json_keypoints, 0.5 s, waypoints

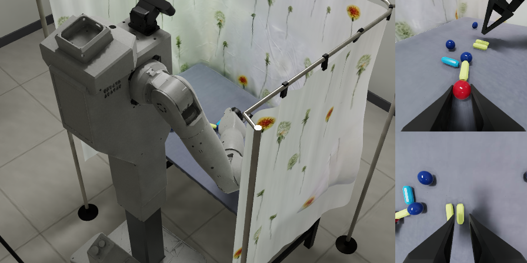R 521 -130 56, 35 8 -93, -7 -99 -11, 28. L 511 84 22, 37 -81 -46, -90 -43 3, 33. Base. Head 0 57. Camera -998 -1182 1989, 53 45 -72, 65 -76 0
{"right": {"points": [478.9, -139.2, 168.3, 523.0, -106.1, 59.0, 519.7, -153.7, 53.8]}, "left": {"points": [466.6, 181.3, 76.8, 487.0, 72.8, 22.8, 534.9, 95.6, 21.2]}, "base": [0.0, 0.0, 0.000], "head": [0.000, 0.994]}

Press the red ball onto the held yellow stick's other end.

{"right": {"points": [475.5, -136.7, 165.2, 518.3, -102.1, 55.6, 515.5, -151.7, 50.3]}, "left": {"points": [476.3, 185.2, 78.3, 488.5, 74.0, 23.7, 549.2, 100.6, 23.3]}, "base": [-0.1, 0.1, 0.000], "head": [0.000, 0.985]}
